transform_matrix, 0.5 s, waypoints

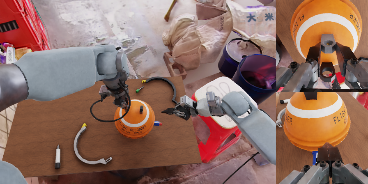R 435 -109 603, 17 85 -49, 98 -19 0, 0. L 446 55 666, -4 -15 -99, 97 -25 0, 22. Camera 103 31 1381, 50 -4 -87, -8 -100 0
right matrix: 0.096 0.981 0.166 0.435 0.483 -0.192 0.854 -0.109 0.870 -0.002 -0.493 0.603; gripper: 0.000
left matrix: 0.250 0.967 -0.045 0.446 0.955 -0.254 -0.153 0.055 -0.160 -0.004 -0.987 0.666; gripper: 0.022

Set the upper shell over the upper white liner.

right matrix: 0.102 0.980 0.169 0.435 0.480 -0.198 0.855 -0.109 0.871 -0.006 -0.491 0.603
left matrix: 0.250 0.967 -0.047 0.446 0.955 -0.254 -0.153 0.055 -0.160 -0.006 -0.987 0.653; gripper: 0.000
